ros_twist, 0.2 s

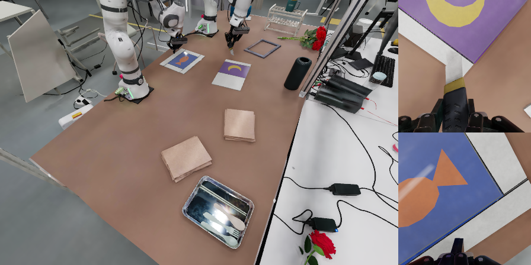R -33 -48 66, -27 0 -96, -58 -80 16, 0. L 367 155 129, -19 5 -98, -68 -72 10, 33. Camera 819 -1102 767, -30 51 -80, 87 50 -1

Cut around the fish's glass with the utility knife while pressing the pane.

right_twist: {linear: {x: -0.009, y: 0.008, z: -0.001}, angular: {x: -0.26, y: -0.37, z: 1.13}}
right_gripper: {position: 0.000}
left_twist: {linear: {x: -0.087, y: -0.097, z: 0.004}, angular: {x: -0.02, y: 0.39, z: 1.30}}
left_gripper: {position: 0.000}
